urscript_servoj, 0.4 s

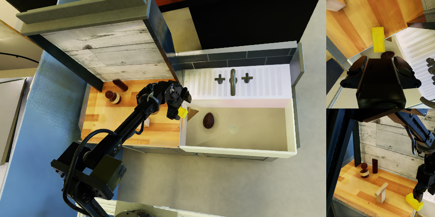R joints -12 28 10 0 50 -76, 350 -77 172, 2 0 -100, 90 -44 2, 56. Camera 161 -243 792, 27 33 -91, 14 -94 -30
servoj([-0.2116, 0.4848, 0.1752, -0.0024, 0.8691, -1.3323])
rq_move(1)

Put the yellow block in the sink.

servoj([-0.1534, 0.5380, 0.1602, -0.0007, 0.8402, -1.3077])
rq_move(0)
